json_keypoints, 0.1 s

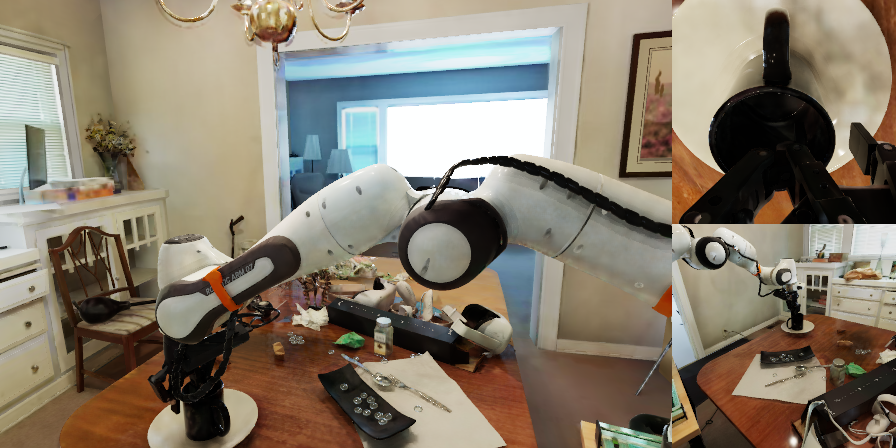R 811 79 95, 12 -1 -99, 14 99 1, 38. Camera 223 552 592, 45 -87 -19, -89 -46 -1
{"arm": {"points": [796.4, 80.2, 214.6, 806.9, 49.9, 95.3, 815.3, 107.5, 95.6]}}

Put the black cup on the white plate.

{"arm": {"points": [793.6, 80.1, 250.1, 802.9, 46.3, 131.0, 812.1, 109.4, 130.8]}}
